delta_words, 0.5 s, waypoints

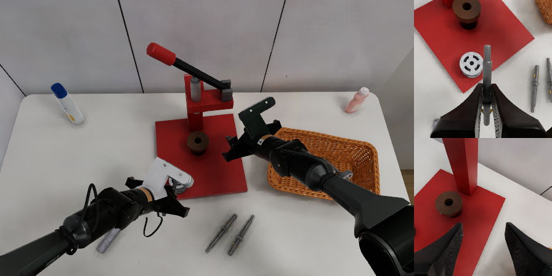R 87 765 419, -37 69 62, 83 -5 55, 54. L -86 789 269, 36 83 43, 86 -10 -51, 10. Camera 927, 0 88 47, 100 0 0

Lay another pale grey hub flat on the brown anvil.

R left 73 down 16 near 33 tipaway 6 ccw 7 tipleft 6 open 10 L left 25 up 31 away 27 tipaway 15 ccw 5 tipright 7 close 10
